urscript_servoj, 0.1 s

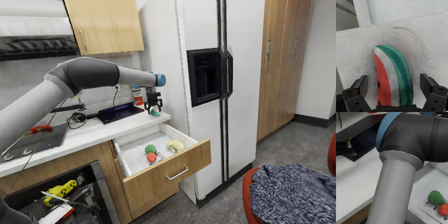R joints -163 -27 41 -103 -90 129, 785 376 32, 0 0 -100, -93 38 0, 71. Camera 190 -450 355, 63 71 -32, 71 -69 -13
servoj([-2.8485, -0.4785, 0.7081, -1.8009, -1.5707, 2.2505])
rq_move(41)

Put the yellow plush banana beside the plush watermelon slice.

servoj([-2.8485, -0.4859, 0.7009, -1.7873, -1.5709, 2.2506])
